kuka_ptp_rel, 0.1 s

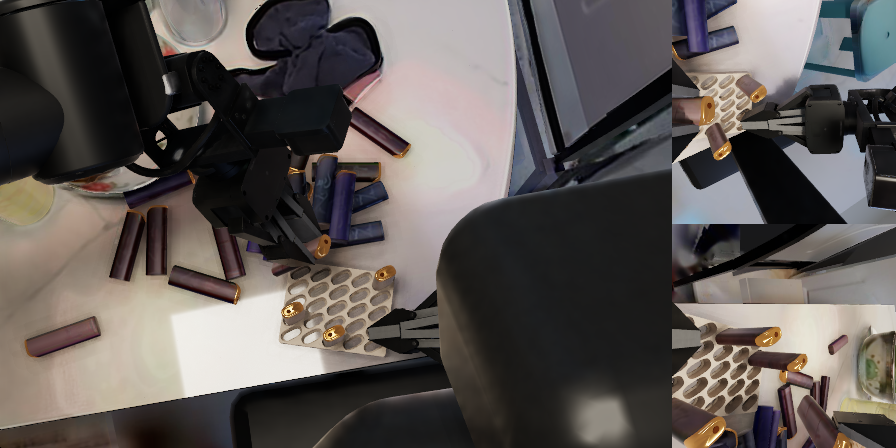R joints 22 -33 41 -121 15 17 35, 140 45 30, 8 82 -56, 100 -9 1, 0. L joints 93 123 62 -121 40 26 -54, 227 120 123, -49 -40 -77, -86 37 35, 21. Camera 69 109 874, 22 -3 -97, -15 -99 0

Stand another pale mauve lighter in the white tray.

L: PTP_REL {A1 0.51, A2 1.01, A3 -0.36, A4 1.34, A5 -2.00, A6 -3.82, A7 -1.47}
L: GRIP(14.4)
